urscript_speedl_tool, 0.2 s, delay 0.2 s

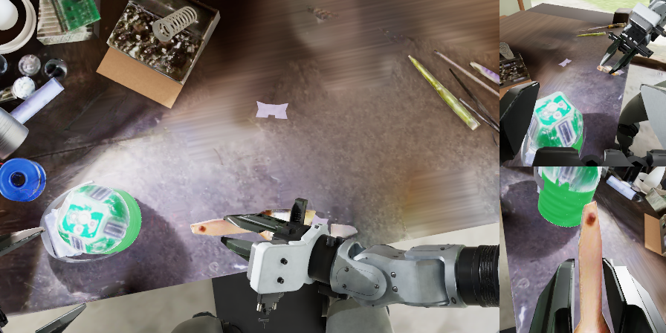R -39 778 3, -88 39 27, 16 -27 95, 19. L -209 677 -39, 85 23 48, 50 -1 -87, 80. Camera 859, -3 100 10, 100 3 0

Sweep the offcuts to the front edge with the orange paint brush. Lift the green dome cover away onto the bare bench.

speedl(in_tool([0.054, 0.019, 0.004, 0.01, 0.02, 0.01]), a=5) # right
rq_move(255) # right
speedl(in_tool([0.000, 0.000, 0.000, 0.00, 0.00, 0.00]), a=5) # left
rq_move(0) # left
